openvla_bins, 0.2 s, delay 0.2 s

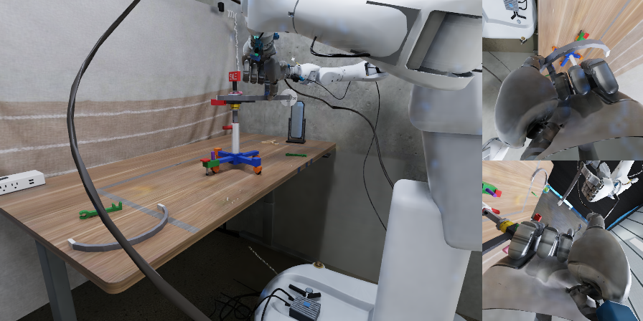R 93 -332 942, -21 47 -86, 97 -1 -24, 45, tips -53 -135 235, -50 -191 235, -20 -142 134, 1 -143 131, 21 -149 123. L 80 -172 739, -1 93 36, -33 -34 88, 5, tips -60 157 215, -60 171 216, -32 149 122, -11 151 120, 9 157 112. Camera 329, 0 -96 -27

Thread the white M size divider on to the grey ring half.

113 127 157 166 138 111 83 129 126 128 129 131 128 128 128 128 128 128 128 128 128 128 128 128 128 128 128 128 0 128 128 128 128 128 128 128 128 128 128 128 128 128 128 128
